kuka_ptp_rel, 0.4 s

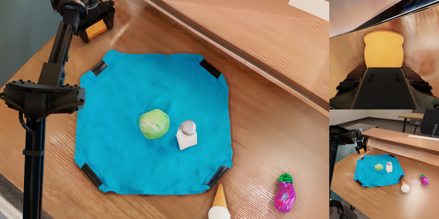R joints 34 58 -51 -1 81 -42, 407 270 17, 1 -1 -100, 97 -26 1, 53. Camera 124 -149 754, 29 24 -93, 63 -77 0

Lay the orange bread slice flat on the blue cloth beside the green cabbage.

PTP_REL {A1 -0.39, A2 -3.71, A3 3.31, A4 -0.01, A5 0.24, A6 -0.36}
GRIP(32.2)
